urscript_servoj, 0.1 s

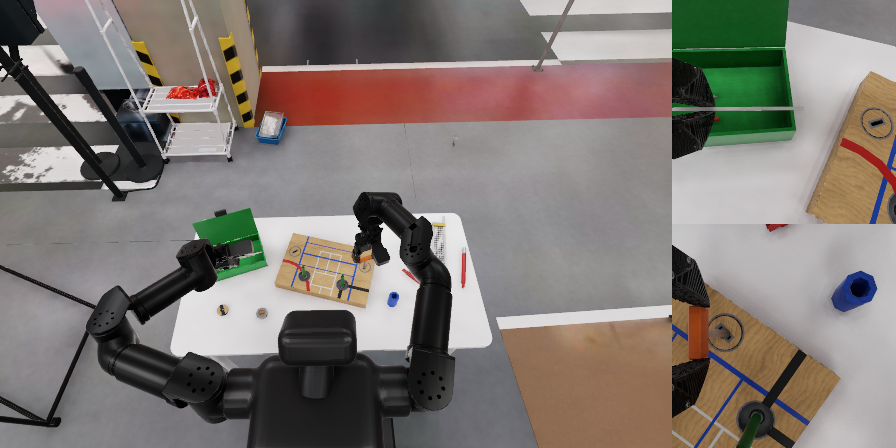R joints -99 -15 118 -46 43 -72 24, 517 -162 113, -2 -1 -100, -33 94 0, 50. L joints -83 71 -95 -112 20 48 -34, 523 336 130, 43 -8 -90, -89 -24 -40, 3. Camera -108 -42 1327, 55 -1 -84, -2 -100 -1
servoj([-1.7193, -0.2571, 2.0513, -0.7987, 0.7506, -1.2641, 0.4120]) # right
rq_move(121) # right
servoj([-1.4418, 1.2314, -1.6508, -1.9597, 0.3526, 0.8387, -0.5884]) # left
rq_move(246) # left

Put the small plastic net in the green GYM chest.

servoj([-1.7086, -0.2777, 2.0599, -0.8011, 0.6302, -1.2286, 0.5201]) # right
rq_move(236) # right
servoj([-1.3869, 1.2402, -1.6513, -1.9248, 0.3749, 0.8087, -0.5063]) # left
rq_move(255) # left
